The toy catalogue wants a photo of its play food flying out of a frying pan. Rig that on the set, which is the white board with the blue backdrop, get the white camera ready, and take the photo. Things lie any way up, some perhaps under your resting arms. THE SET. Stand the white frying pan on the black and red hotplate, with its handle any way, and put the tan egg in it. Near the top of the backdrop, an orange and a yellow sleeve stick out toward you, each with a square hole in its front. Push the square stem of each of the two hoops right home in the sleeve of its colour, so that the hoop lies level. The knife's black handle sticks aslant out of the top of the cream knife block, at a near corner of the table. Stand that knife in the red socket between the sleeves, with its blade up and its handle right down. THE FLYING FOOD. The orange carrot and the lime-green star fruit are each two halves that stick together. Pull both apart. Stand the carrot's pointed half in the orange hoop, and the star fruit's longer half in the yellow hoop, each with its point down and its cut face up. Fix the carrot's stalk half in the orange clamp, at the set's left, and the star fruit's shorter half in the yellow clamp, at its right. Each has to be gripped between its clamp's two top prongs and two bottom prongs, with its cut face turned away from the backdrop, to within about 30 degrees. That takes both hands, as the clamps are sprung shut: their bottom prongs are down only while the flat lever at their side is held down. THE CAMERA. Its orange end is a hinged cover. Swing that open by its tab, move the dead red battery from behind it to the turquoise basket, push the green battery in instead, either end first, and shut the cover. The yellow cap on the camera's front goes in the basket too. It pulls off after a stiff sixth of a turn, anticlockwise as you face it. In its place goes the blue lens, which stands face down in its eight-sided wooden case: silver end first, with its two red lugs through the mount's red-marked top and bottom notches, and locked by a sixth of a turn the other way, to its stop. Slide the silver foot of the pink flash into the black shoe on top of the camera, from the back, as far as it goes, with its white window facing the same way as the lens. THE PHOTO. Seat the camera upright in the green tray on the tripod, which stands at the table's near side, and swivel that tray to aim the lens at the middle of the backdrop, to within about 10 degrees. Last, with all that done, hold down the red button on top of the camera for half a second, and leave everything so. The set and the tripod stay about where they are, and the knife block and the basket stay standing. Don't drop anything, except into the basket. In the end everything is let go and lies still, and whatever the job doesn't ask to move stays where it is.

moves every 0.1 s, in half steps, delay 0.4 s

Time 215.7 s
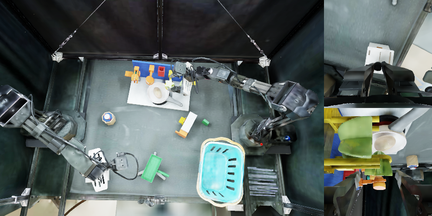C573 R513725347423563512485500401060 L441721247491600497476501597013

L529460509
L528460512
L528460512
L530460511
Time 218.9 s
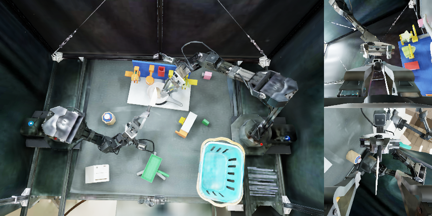C573 R502707325423531444502414449060 L491716310576470558502413452012

R499492513 L490500509
R499492513 L490502509
R499492513 L489502507
R499492513 L489500507
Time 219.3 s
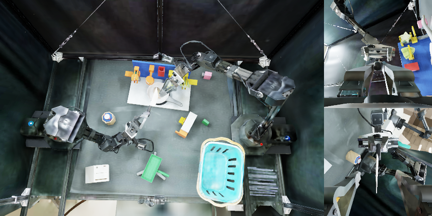C573 R502707326423531444501413451060 L491716310577470556502413451012

R499492513 L488500509
R499492513 L488500509
R499492513 L489500507
R499492513 L490500509
R499494511 L489500507
R500496506 L488500509
R501498504 L489498507
R499496504 L490500509
R501498504 L489500507
R501496504 L488500509
R499496504 L488500509
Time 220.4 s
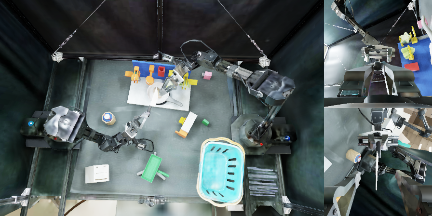C573 R502706327423530445501413451060 L491716310577470556502413451012

R501498504 L489500507
R499496504 L489500507
R501498504 L490500509
R501498504 L488500509
L489500507
R501498504 L489498507
R500500498 L489500507
R496500491498498500500 L489500507
R489506480 L489500507
R480512472 L491500506
R473514466 L493498506
R471516466 L497498505
R474516470
R477514473
R482510480
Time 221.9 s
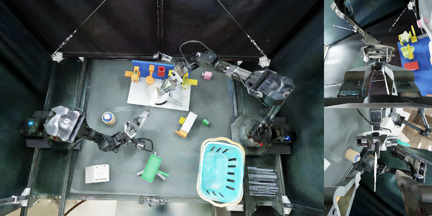C573 R499707325422530445501413451060 L490717310577470556502413451012

R486506485
R491504488
R495502489
R496500491
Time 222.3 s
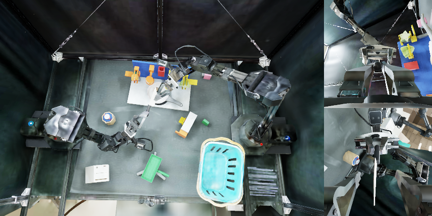C573 R495709321423530444501412452060 L490717310577470556502413451012

R496500491
R496500491
R496500491
R496500491
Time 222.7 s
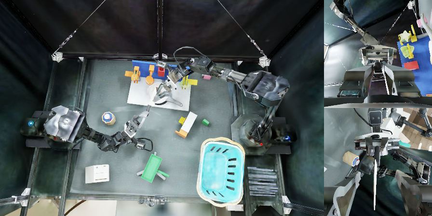C573 R495710321422530444501412452060 L490716310577470557502413451012

R498498490
R498500492
R499500496
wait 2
R500500498500500498460
R500500500500500498460
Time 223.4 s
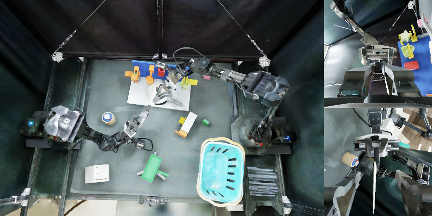C573 R494710320423530444501413452060 L490716310577470557502413451012

R500500498500500500460
R500500498500500500472
R500502498502500500486
R500498494 L499506502
R500498494 L500508502
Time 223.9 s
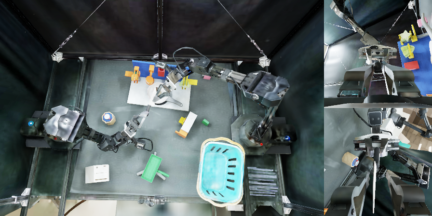C573 R494710320423530444501412452014 L490716310577470557502413451012

R500498494 L500508502
R500498494 L500506502
R500496494 L500506502
R500498494 L500506502
R500498492 L500506500
R500498494 L500506502
R500498492 L500506500
R500496494 L500506500
R500496494 L500506500
R500498494 L500506500
R500496494 L500504500
R500496494
R500496494
R500496494 L500506500
R500498494
R500496494
R500496494
R500494494
R500496494
R501496496
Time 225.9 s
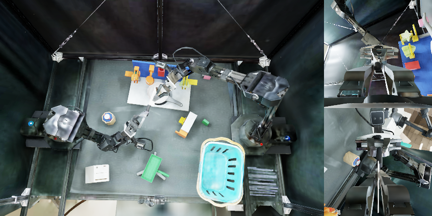C573 R494710321423531445500413451001 L490716310577469556501413450012

R501494496
R500494494
R500494494
R500494494
R500496494
R500494494
R501494496 L500500500498498500529
R500494494 L500500500498498500529
R501494496 L501496498500500500522
R501494498 L502492493
R502494500 L502492493
R502494501 L502488493
R502494501 L502490491
R502494501 L497492488
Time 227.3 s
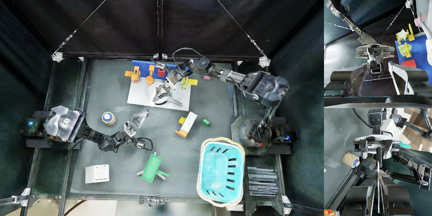C573 R494710320423531444500413451001 L489718312576472558504412452040

R502496501 L490492486
L483496475
L476498471503504497500
R500496502 L478498469503504497500
R500496502 L480498470503504497500
R517490496508496498500 L483496475
R532480490516494496500 L486496479
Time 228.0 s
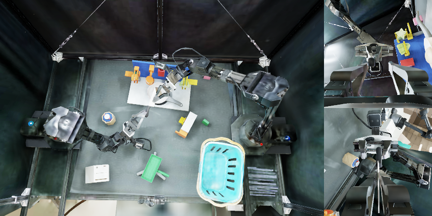C573 R494710320423531444501413451001 L487719310576472559504412453040

R567470495544488487500 L491494482
R594466505568484476500 L494494485
R585466557584488472500 L497492486
R563474602590494471500 L499490488
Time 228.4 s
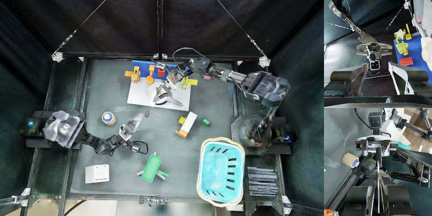C573 R496708319425534444501415448001 L483720307576472558504412452040

R533476636582502475500 L501490487
R510474646573508479500 L501490487
R496476637558510483500 L501490487
R487486627546512486500 L501490487
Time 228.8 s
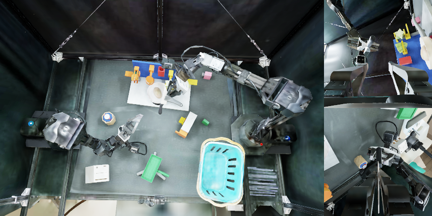C573 R509702324437566459498447415001 L482721307576472559504412452040

R485494611534512489500 L501490487
R484498599529512491500 L501490489
R486500584521510493500 L501490489
R487502569517508494500 L502492491
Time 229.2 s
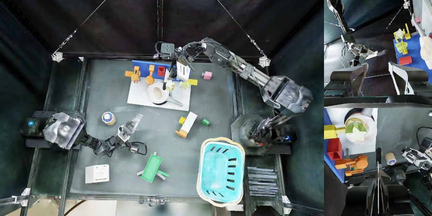C573 R510697345444582490492483402001 L482721307576472559504412452040

R492502551512508497500 L502492491
R495502538508508498500 L502492491
R497506528504506499500 L502492491
R497504521 L502492491
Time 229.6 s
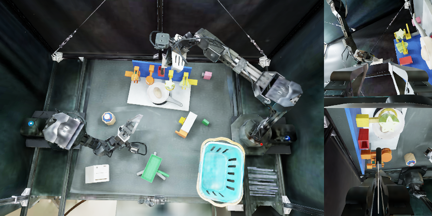C573 R507695358448585504489498401001 L482720307576471558504412452040

R501508518 L502492491
R501506518 L502492491
R501506518 L502492491
R501506518 L502492491
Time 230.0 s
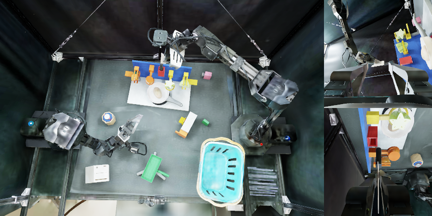C573 R506695360448585507488501401001 L482720307576471558504412452040

R500508516 L502492491
R500508516 L502492491
R500504516 L502492491
R501506518 L502492491
R501508518 L502492491
R500508516 L500492494
R500506516 L502492493
R500506516 L501494496
R500508516 L501494496
R500506516 L500494494
R500506516 L500494494
R499506513 L501494496
R500502506 L503494495
L501494496
L501496496
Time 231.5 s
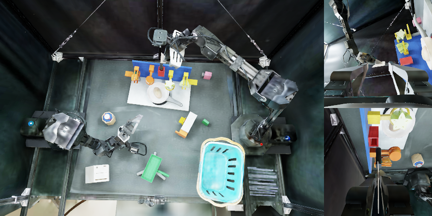C573 R506696362448585507487501401001 L482720306576471558503412452040

L501492496
L501494496
L501494496
L501494496
R501510504500504500500 L501494496
R501522506498508499500 L501494496
R503530503495508497500 L501496496
R504528499495506497500 L501494496
R504518499 L501496498
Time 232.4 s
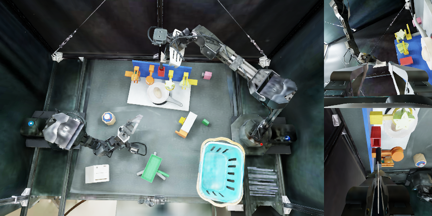C573 R506696363448585509485501401001 L482720306576471558503413452040

R505512497 L500496498
R503510495
R505510497
R503510495 L500496500
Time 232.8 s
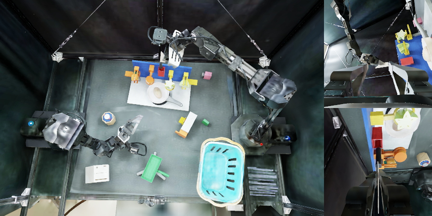C573 R506698364448585510481500402001 L482720306577471557503413451040

R503510495
R503510495
R503510497
R503506497
R503508497
R503506495
R503506495
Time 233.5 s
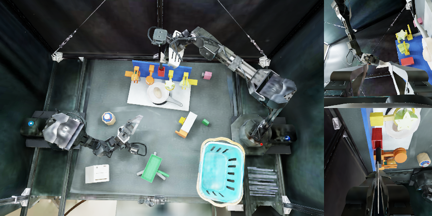C573 R506699364449585510481500402001 L482720305577470557503413451040

R501506496
R503506497
R501504496
hold
R501502496
R501504498
R501504498
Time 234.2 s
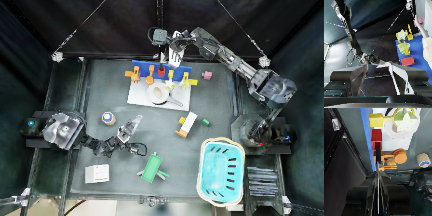C573 R506700363449586509481499402001 L482719305577470557503413451040

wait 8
R500502500
R500510500
R498512499
R498512500
R498514499
R500514498
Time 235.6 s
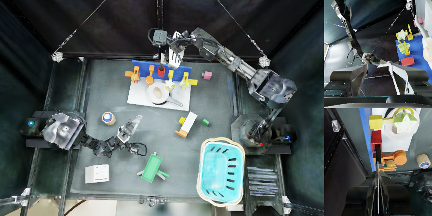C573 R507701363450586509481499402001 L482719305577470557503413451040

R500512498
R499516496
R498514499
R498512499
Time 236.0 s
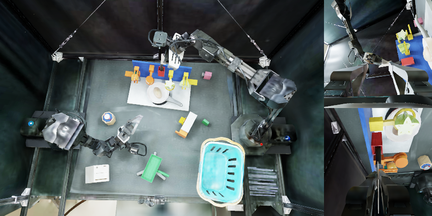C573 R507703364450586510480500402000 L482719305577470557503413451040

R499516496
R497516495
R497516497
R498518499
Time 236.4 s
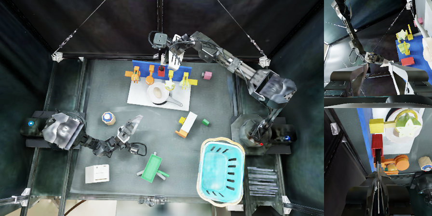C573 R507705364449586510480500402000 L482719305577470557503413451040

R500518498
R499518496
R498520499
R497518497
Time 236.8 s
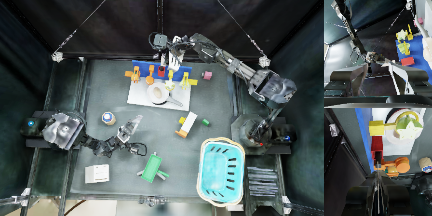C573 R507708364449586510480500402000 L482719305577470557503413451040

R500520498
R498522499
R498520499
R500524498
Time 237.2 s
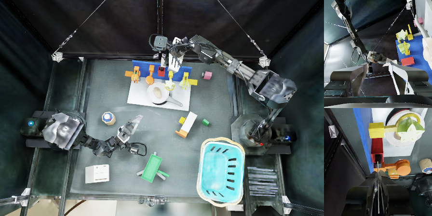C573 R507710364449585510480500402000 L482719305577470557503413451040

R498524499
R498526499
R498524499
R498526499
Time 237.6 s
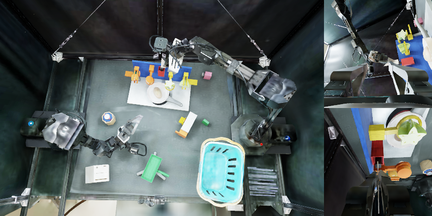C573 R507712364449585510480500402000 L482719305577470557503413451040

R497524497
R500500500500500500500
R500500500
hold
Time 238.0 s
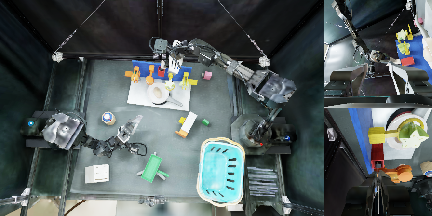C573 R507714364449585510480500402000 L482719305577470557503413451040

hold
R500502498500500500540
R500502498500498500540
R503498497500500500540
R507490496500500500530
R517468494500500500518
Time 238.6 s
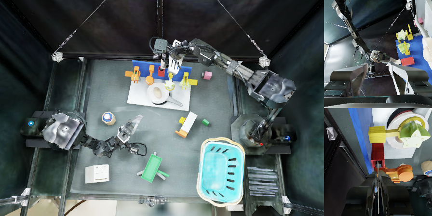C573 R506714364448585511480500402011 L482719305577470557503413451040

R530448495500500500507
R535440475504494501500
R541442459506488500500
R546466412509470496500
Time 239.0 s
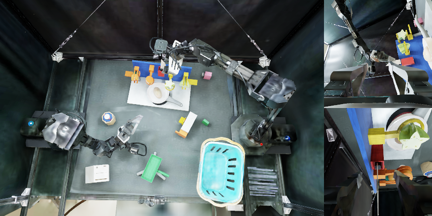C573 R507714363449586510481500402060 L482719305577470557503413451040

R546490373513456493500
R546516350512446489500
R545532344512440489500
R549552353511436485500
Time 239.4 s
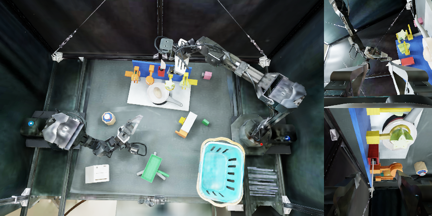C573 R515705357450586508488503401060 L482719305577470557503413451040

R549564362508432483500
R545572375506432482500
R541576384506434482500
R533576403504440483500
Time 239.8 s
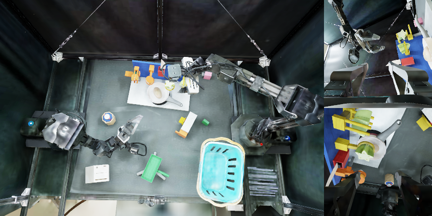C573 R523710330455589498524510403061 L482719305577470557503413451040

R528576415502444483500
R522570431502452483500
R518568440500456484500
R510560452498464484500
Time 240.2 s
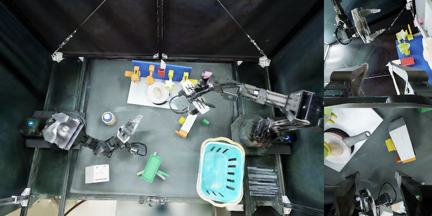C573 R531722310467594486562510422061 L482719305577470557503413451040

R507552463498470486500
R506542474497480488500
R505532480498486490500
R505522488498492492500
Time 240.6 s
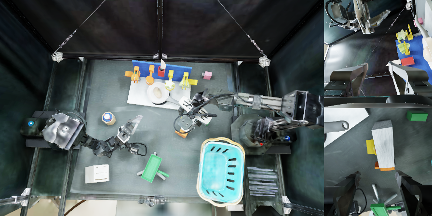C573 R533731300479596480581506442061 L482719305577470557503413451040

R504516491499496494500
R504514493
R502512493
R502512493
